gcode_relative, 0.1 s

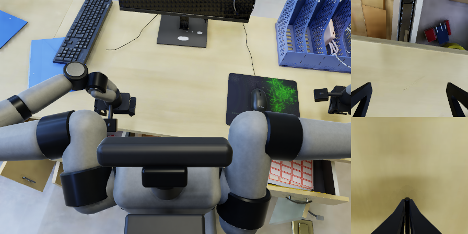R 327 -608 51, 1 0 -100, 99 -17 1, 6. L 309 185 74, 2 2 -100, 2 100 2, 89. Camera -113 -9 859, 46 -1 -89, -1 -100 1

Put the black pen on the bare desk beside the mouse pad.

T1 G91 G1 X-0.7 Y0.4 Z-8.2 A0.0 B0.2 C0.1 S0.9
